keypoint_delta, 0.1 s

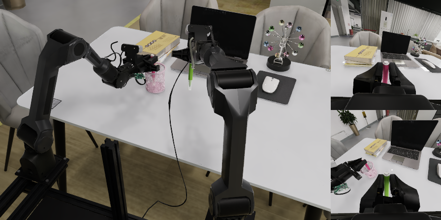R 91 584 1007, -11 57 81, 99 11 6, 12. L -56 662 1134, 56 11 82, 83 -12 -55, 13. Camera 789, 0 63 78, 100 0 0

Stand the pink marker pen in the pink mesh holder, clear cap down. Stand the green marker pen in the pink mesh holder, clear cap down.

R500500500506501500493499500 L503497502518496487485501511
